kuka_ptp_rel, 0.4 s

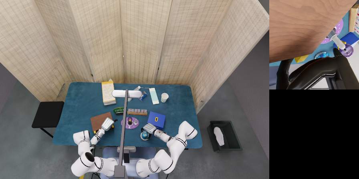R joints 50 -70 -13 -105 -76 53 -12, 287 -156 66, -43 45 -78, 77 64 -5, 71, tips -28 89 128, -40 145 140, -43 79 93, -54 79 74, -68 84 61. L joints -53 -110 37 -64 54 104 8, 379 128 79, 4 -71 -70, 72 -46 52, 71, tips 37 78 131, 52 143 138, 49 78 87, 63 78 74, 72 83 55. Camera -123 -33 1402, 56 -2 -83, 0 -100 2

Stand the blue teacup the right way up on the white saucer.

R: PTP_REL {A1 -0.44, A2 -1.51, A3 0.00, A4 1.67, A5 -0.21, A6 0.08, A7 0.22}
R: GRIP(78.1)
L: PTP_REL {A1 0.02, A2 -0.40, A3 0.10, A4 -2.92, A5 0.10, A6 1.73, A7 2.72}
L: GRIP(81.3)
L: SET_thumb({thumb_x 0.2, thumb_y -0.9, thumb_z 0.5})
L: SET_index({index_x -0.1, index_y 1.0, index_z 0.0})
